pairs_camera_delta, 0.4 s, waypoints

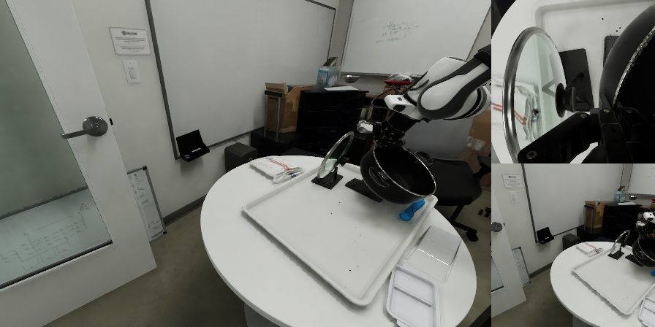R 517 -66 815, -22 63 75, 53 72 -45, 5. Camera 532, -1 -88 -47

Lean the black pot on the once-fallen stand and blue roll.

position x=+5 y=+15 z=+9 rotation rx=+1.1 ry=-0.6 rz=-0.3 grip=-5
